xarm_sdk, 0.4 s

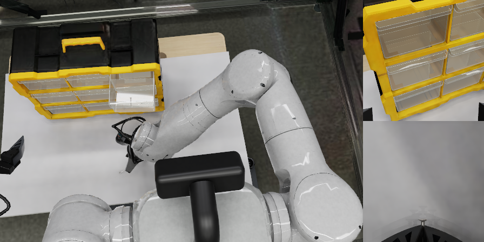R 272 153 30, 19 33 -93, 87 -50 0, 1. L 258 418 330, 76 -30 -58, -37 -93 0, 80. Camera -34 34 1136, 34 -3 -94, -10 -99 0
right.set_servo_cartesian([272.4, 152.8, 29.8, 179.9, -22.2, 60.2])
right.set_gripper_position(8)
left.set_servo_cartesian([258.2, 418.5, 330.5, -179.9, -54.6, -22.1])
left.set_gripper_position(850)

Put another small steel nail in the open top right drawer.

right.set_servo_cartesian([269.7, 167.9, 66.5, 180.5, -22.1, 57.4])
right.set_gripper_position(0)
